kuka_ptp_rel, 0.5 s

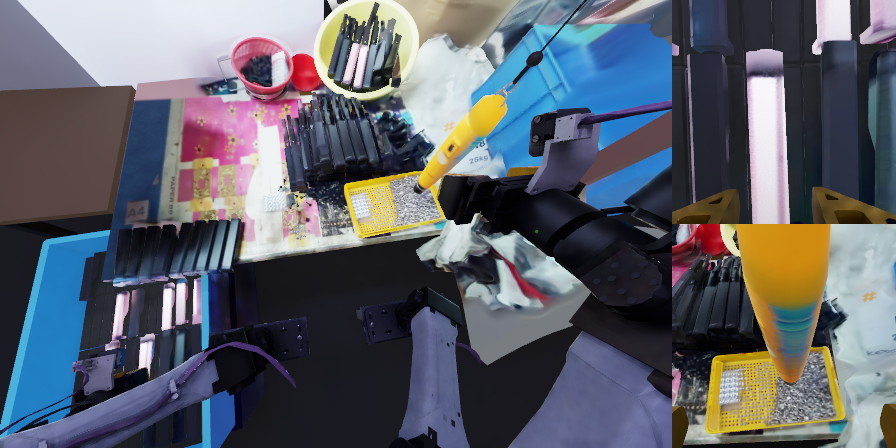R joints -41 39 65 -66 -32 -25, 188 -217 303, 84 -2 -54, -2 -100 1, 93. L joints 105 136 68 -28 22 104, -27 508 -135, 39 0 -92, 3 -100 1, 31. Camera 51 36 565, 34 -12 -93, -16 -98 8

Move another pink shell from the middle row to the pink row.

L: PTP_REL {A1 0.65, A2 2.15, A3 0.48, A4 2.64, A5 -0.19, A6 0.64}
L: GRIP(30.2)
